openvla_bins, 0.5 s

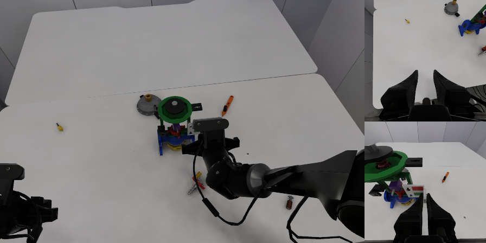R 62 32 703, -12 -39 91, 99 -10 8, 5. L -294 170 516, 0 13 99, 100 0 0, 33. Camera 688, 0 -60 -80

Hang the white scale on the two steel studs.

128 127 129 128 128 128 0 128 128 128 128 128 128 86
